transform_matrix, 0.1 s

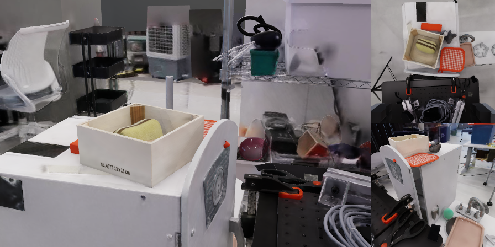R 325 -2 296, -1 1 -100, -2 -100 -1, 78. Camera 215 527 242, 26 -91 -33, -96 -28 0
matrix: 1.000 -0.015 -0.015 0.325 -0.015 -1.000 0.010 -0.002 -0.015 -0.010 -1.000 0.296; gripper: 0.078

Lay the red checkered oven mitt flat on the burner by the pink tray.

matrix: 1.000 -0.016 -0.014 0.325 -0.015 -1.000 0.022 -0.004 -0.014 -0.021 -1.000 0.294
